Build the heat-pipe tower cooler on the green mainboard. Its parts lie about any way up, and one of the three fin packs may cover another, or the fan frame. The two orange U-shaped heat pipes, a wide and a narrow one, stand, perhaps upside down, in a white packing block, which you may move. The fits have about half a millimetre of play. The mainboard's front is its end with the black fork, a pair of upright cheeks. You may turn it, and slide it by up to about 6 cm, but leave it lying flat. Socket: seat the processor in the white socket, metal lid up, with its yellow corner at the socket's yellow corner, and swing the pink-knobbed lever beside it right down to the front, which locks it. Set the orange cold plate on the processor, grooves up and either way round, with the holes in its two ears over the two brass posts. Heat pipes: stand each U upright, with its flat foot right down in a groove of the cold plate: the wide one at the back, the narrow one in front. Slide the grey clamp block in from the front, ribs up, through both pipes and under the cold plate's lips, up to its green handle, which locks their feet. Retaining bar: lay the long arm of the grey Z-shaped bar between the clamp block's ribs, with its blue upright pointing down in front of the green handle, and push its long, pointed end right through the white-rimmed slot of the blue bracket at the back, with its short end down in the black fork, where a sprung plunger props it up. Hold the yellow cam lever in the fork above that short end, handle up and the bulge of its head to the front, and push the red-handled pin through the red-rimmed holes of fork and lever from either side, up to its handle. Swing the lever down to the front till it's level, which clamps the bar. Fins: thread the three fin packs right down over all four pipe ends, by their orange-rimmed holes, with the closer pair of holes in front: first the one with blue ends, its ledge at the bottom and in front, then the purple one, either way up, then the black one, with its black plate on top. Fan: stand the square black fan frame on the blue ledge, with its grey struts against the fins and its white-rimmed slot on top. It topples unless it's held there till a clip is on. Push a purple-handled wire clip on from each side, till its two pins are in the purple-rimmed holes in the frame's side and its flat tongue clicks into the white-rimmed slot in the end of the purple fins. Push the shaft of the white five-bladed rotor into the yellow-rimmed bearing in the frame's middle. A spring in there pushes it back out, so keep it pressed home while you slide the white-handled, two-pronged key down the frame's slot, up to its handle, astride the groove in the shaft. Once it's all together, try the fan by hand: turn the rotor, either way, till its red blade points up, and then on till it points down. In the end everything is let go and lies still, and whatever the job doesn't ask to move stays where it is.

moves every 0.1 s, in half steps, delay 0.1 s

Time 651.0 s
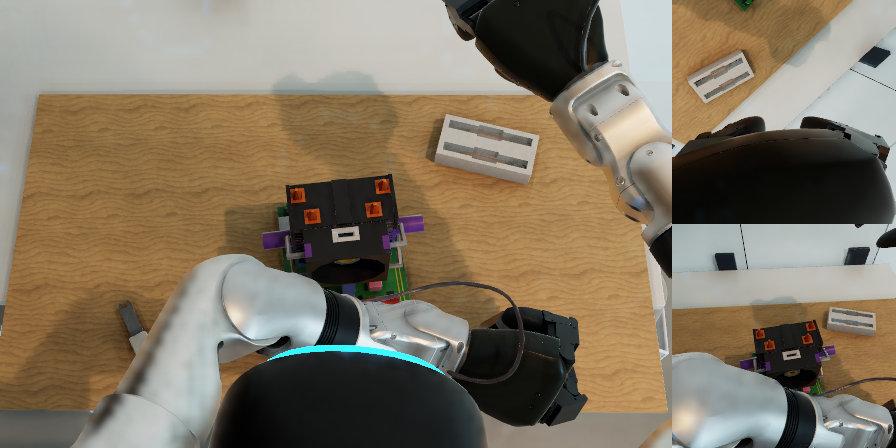C568 R529651355477589540426457552028e567633284 L546699301550570551572500431038e480649297

hold
hold
L503502500
L505506503
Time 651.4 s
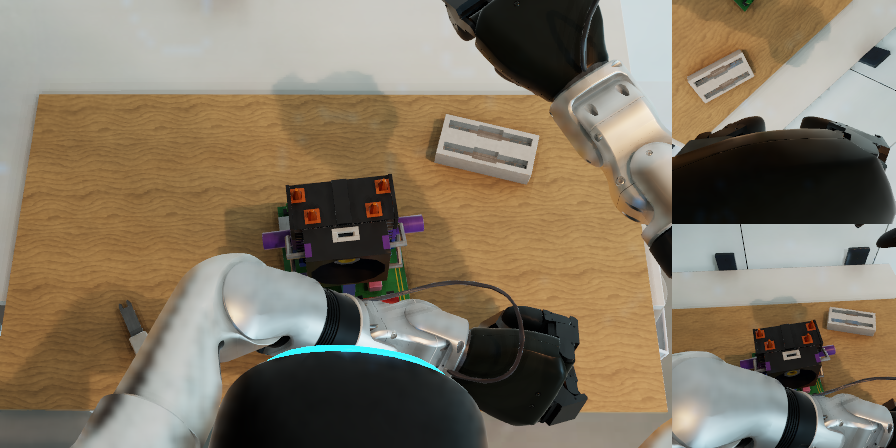C568 R529651355477589540426457552028e567633284 L547699301550570551572500430038e480649297

L506510508
L503512510
L503512510
L503514510
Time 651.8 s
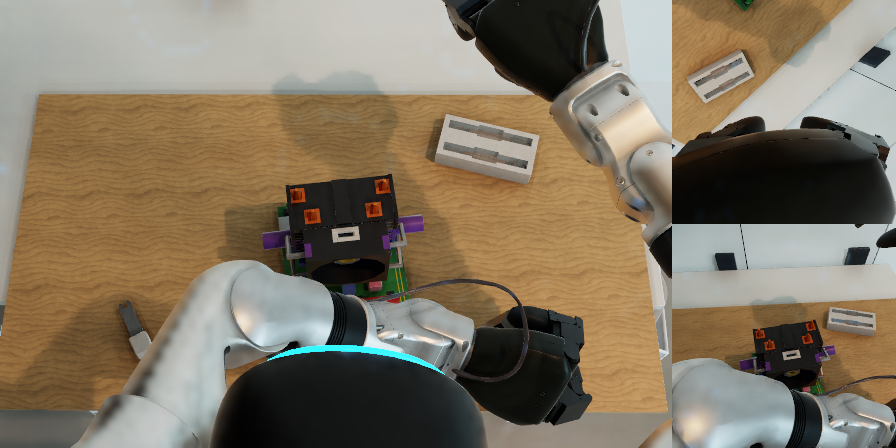C568 R529651355477589540426457552028e567633284 L548700302551570551571499430038e481650296

L501510507500498500460
L498506504501498502460
L497504502500500503476
L497504502501500502492
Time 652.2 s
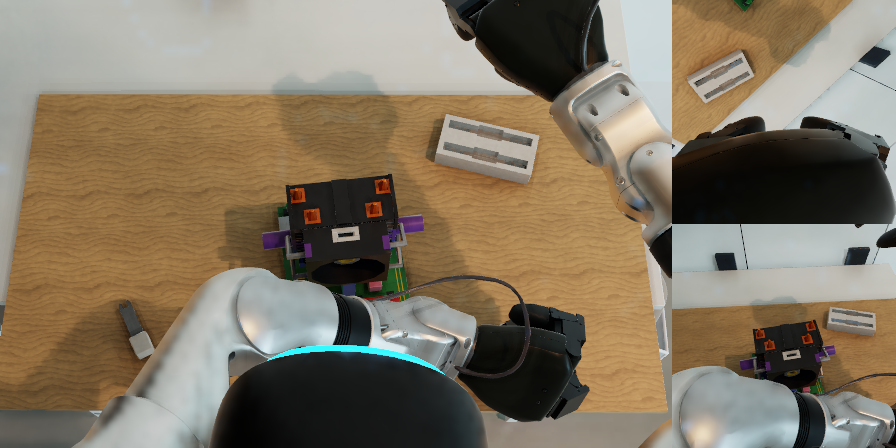C568 R529651355477589540426457552028e567633284 L548701303550570551572499430004e482651295

L497504502
L498504501
L498504501
L498504501
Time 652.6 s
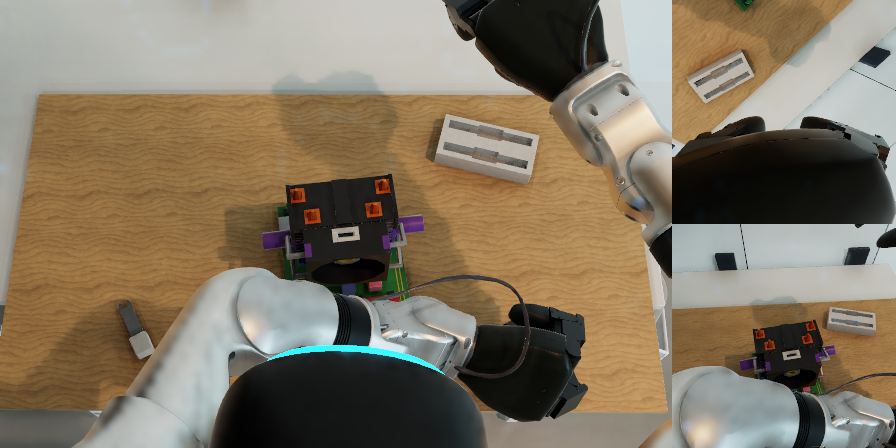C568 R529651355477589540426457552028e567633284 L549701303551569551571499430004e482651295

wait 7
L497496500
L497488500
L499482498
L503476500
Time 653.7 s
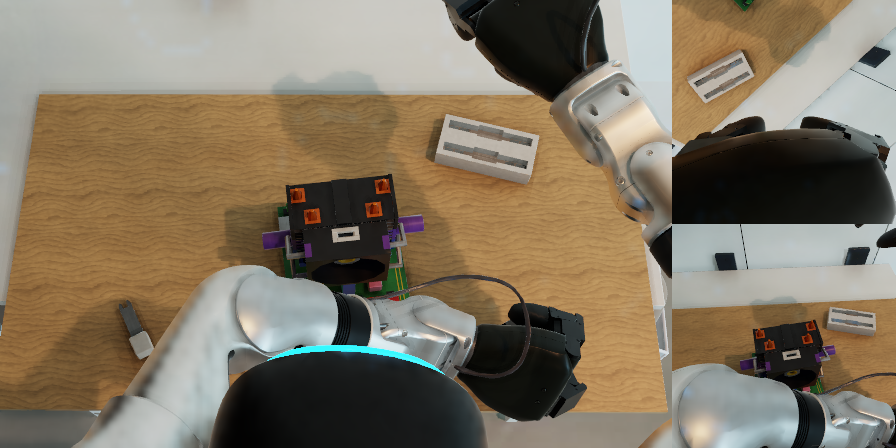C568 R529651355477589540426457552028e567633284 L548701303549570551571501430004e482650296

L506478501
L507484499
L504490502
L504490502
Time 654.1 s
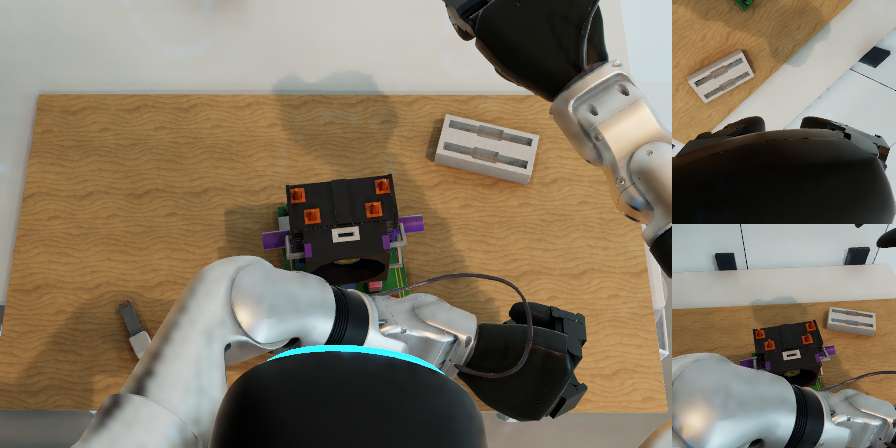C568 R529651355477589540426457552028e567633284 L548699303549570551571501430004e481649297

L504490502
L505490503
L504492505
L502494503
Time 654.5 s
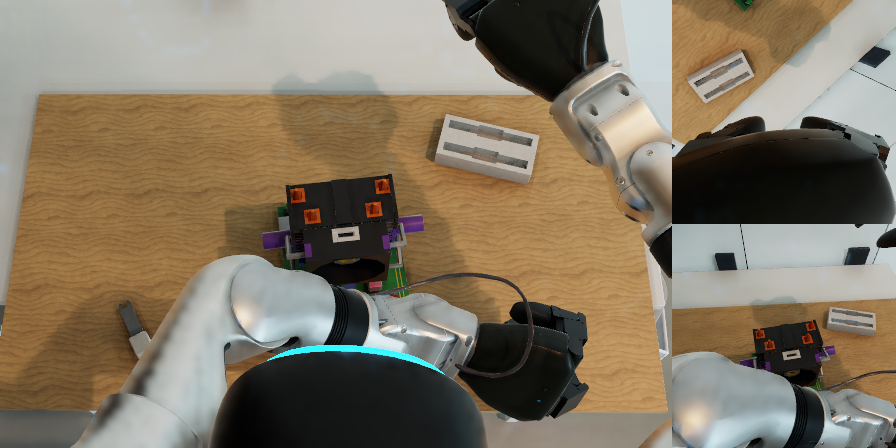C568 R529651355477589540426457552028e567633284 L548699303550570551571500430004e481648297

L503496500
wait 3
R497500500
hold
hold
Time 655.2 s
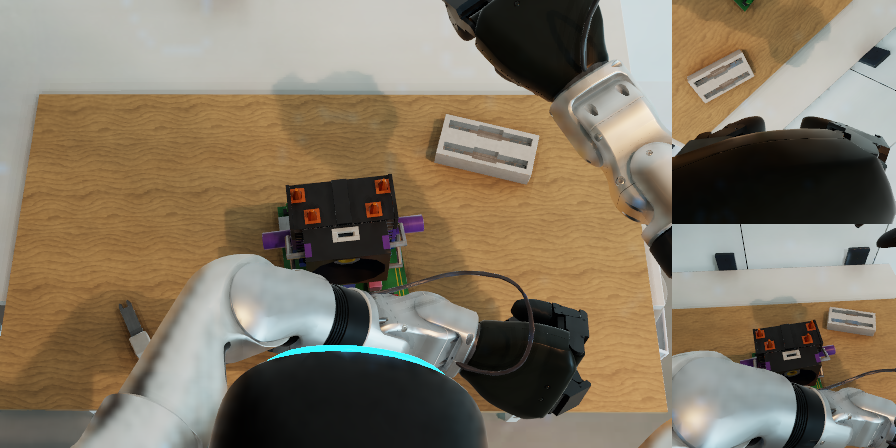C568 R529651355477589541426457552028e567633284 L548698303550570551571500430004e481648297

hold
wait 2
L500488500
L500474500
L493464501484494502500
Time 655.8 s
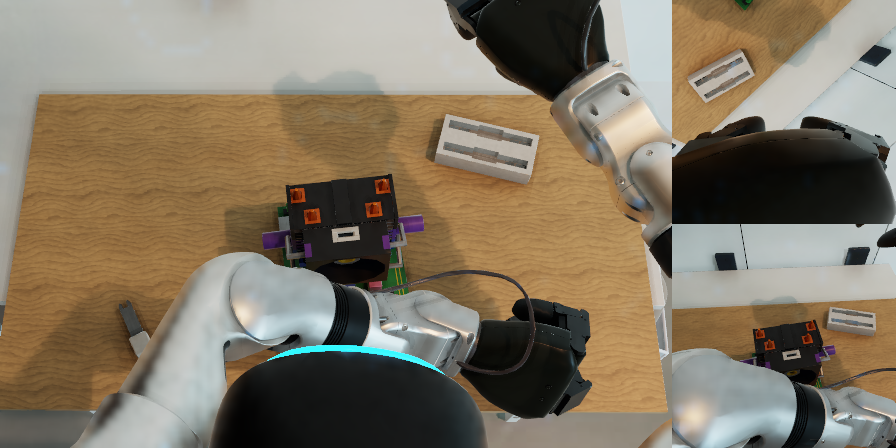C568 R529651355478589540426457552028e567633284 L549696303551569551571500430004e481647298

L487462500470486504500
L485468497458484505500
L485472494457484507500
L486476496457484507500
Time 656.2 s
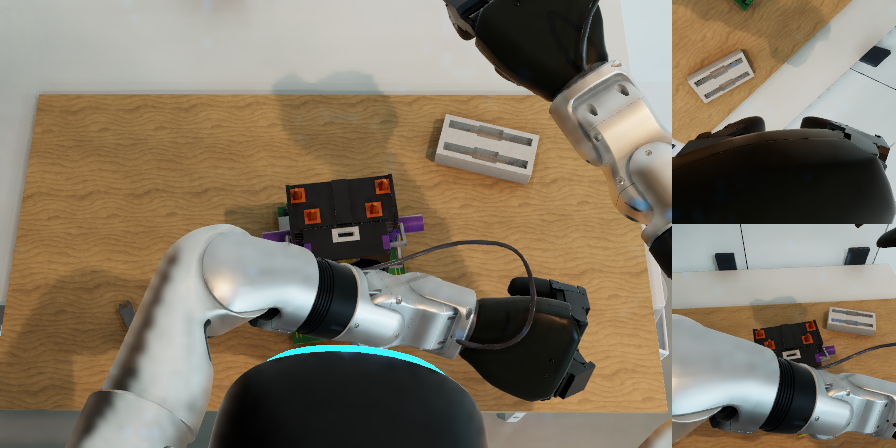C568 R529651355477589540426457552028e567633284 L546690304544580541577489437004e477642301

L485478497458484505500
L485478497458484505500
L484478500458484505500
L486478498458484505500
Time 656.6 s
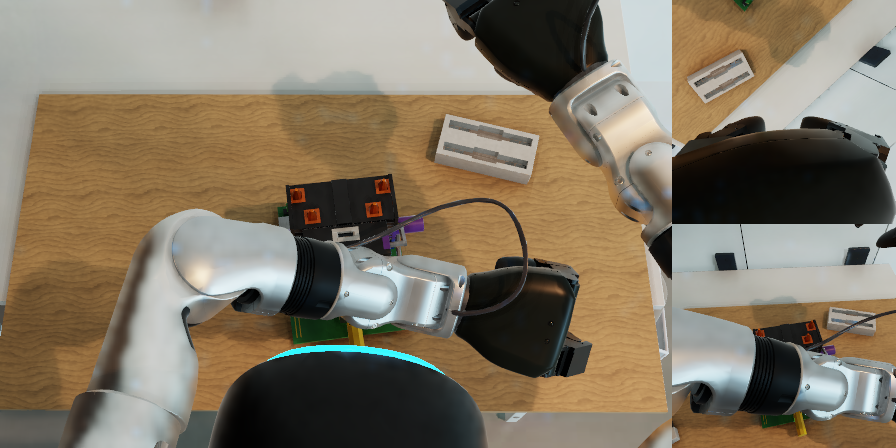C568 R529651355477589540426457552028e567633284 L543686304538589524584478450004e473640302

L486478498458484505500
L486476498458484505500
L486476501458484505500
L486476501457484504500
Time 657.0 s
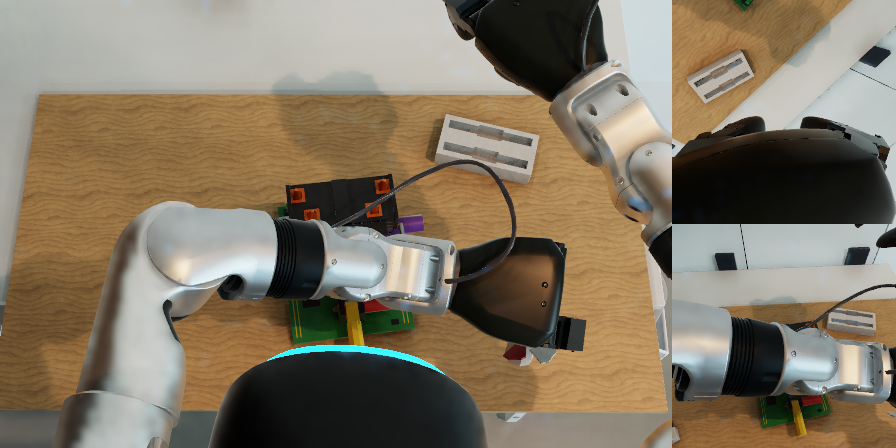C568 R529651355477589540426457552028e567633284 L540683305533594505589471465004e470638303

L486476501458484502500
L485476504460482504500
L484478502458482505500
L486478501457482504500
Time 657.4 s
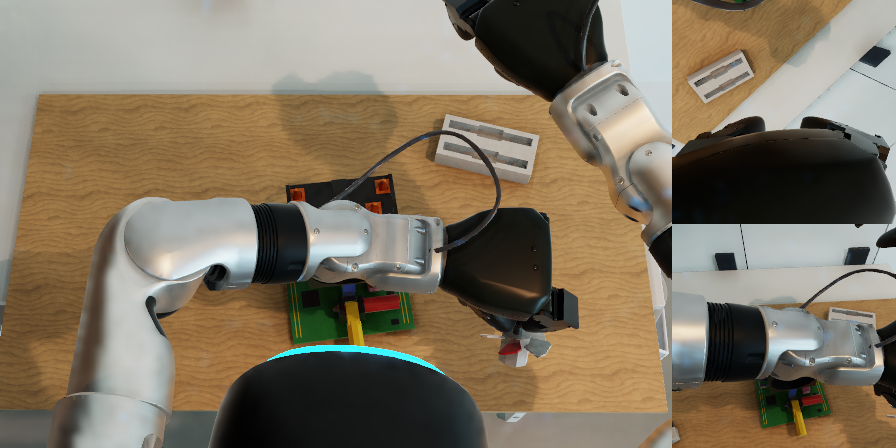C568 R529651355477589540426457552028e567633284 L538680305530594486593467482004e467637303

L486476501457484504500
L484476502458484502500
L484476502458484502500
L484476502457482504500
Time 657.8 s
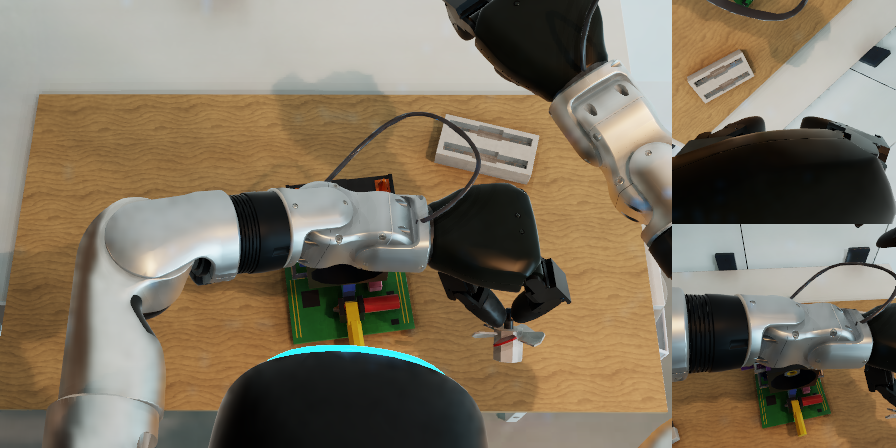C568 R529651355477589540426457552028e567633284 L534677306530589466595468501004e464637303

L486474501457482504500
L486474501458482502500
L486476501458484502500
L486476501458484502500
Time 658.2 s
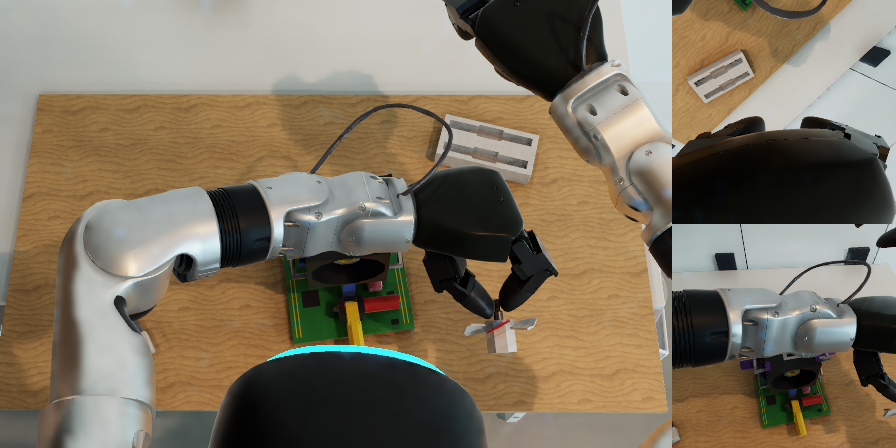C568 R529651355477589540426457552028e567633284 L532674307531581451595473517004e461638303

L484474502458484502500
L485474504458482502500
L486474501458484502500
L486474501458484502500
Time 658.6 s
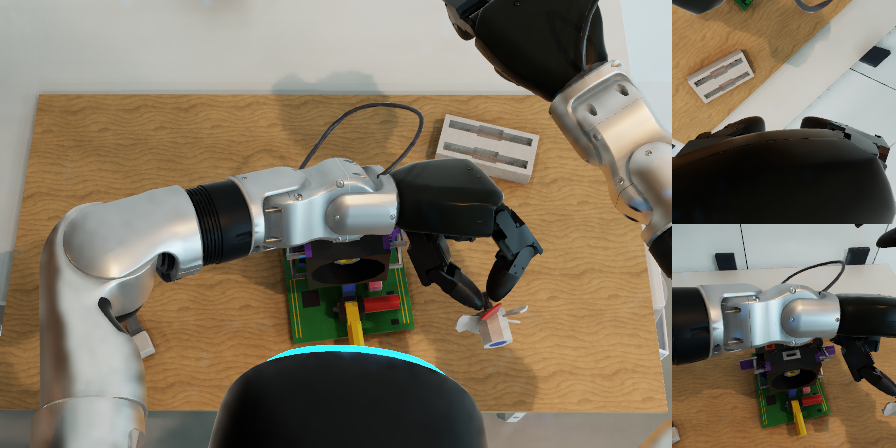C568 R529651355477589540426457552028e567633284 L529670308536566434593484534004e458638303

L486474501458484502500
L486474501458484502500
L486474501458484502500
L488480502468488502500
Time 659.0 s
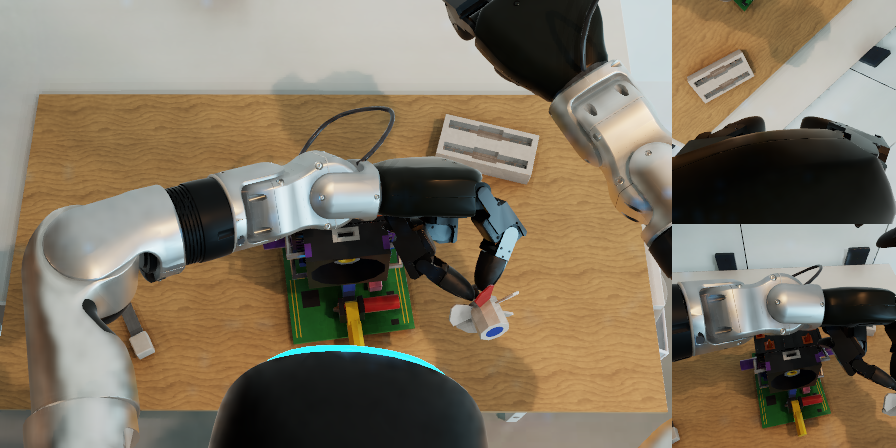C568 R529651355477589540426457552028e567633284 L526667308541552425589495545004e455637302

L492484499477492500500
L496490498489496499500
L499492498
L500494500
